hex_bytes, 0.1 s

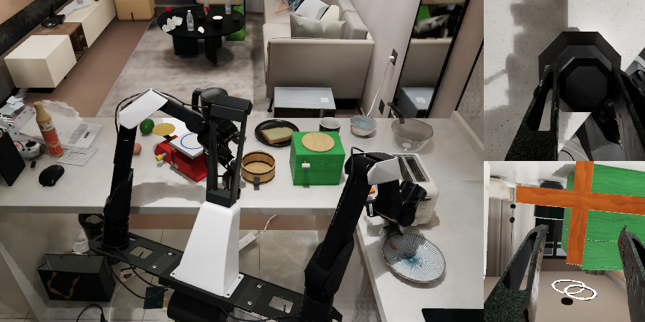R 428 918 913, -20 49 85, -97 4 -25, 44. L -42 868 1027, 38 88 28, 57 1 -82, 30. Camera 1003, -1 63 77, 100 1 0

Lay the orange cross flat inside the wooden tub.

7EC8047F98027F27EC8EB8158017DF800800800FE8
